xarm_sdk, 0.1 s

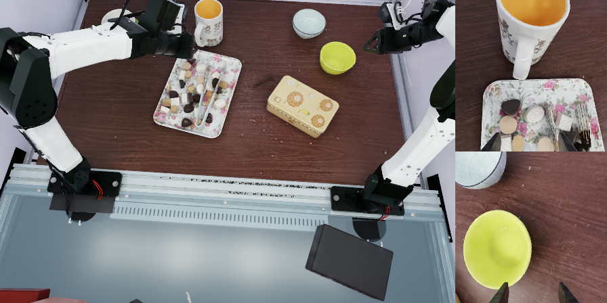R 458 -421 103, 37 39 -84, 33 -91 -27, 44. L 405 140 120, 58 -32 -75, -27 -94 20, 51. Camera -157 -6 780, 34 1 -94, 6 -100 1
right.set_servo_cartesian([458.2, -421.4, 103.3, -162.1, -27.7, 11.2])
right.set_gripper_position(398)
left.set_servo_cartesian([405.0, 139.8, 120.2, 165.1, -39.1, -6.3])
left.set_gripper_position(460)

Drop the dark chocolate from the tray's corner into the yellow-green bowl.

right.set_servo_cartesian([459.7, -420.3, 102.9, -162.1, -27.8, 11.3])
right.set_gripper_position(390)
left.set_servo_cartesian([406.2, 139.8, 118.5, 165.5, -39.2, -6.5])
left.set_gripper_position(457)
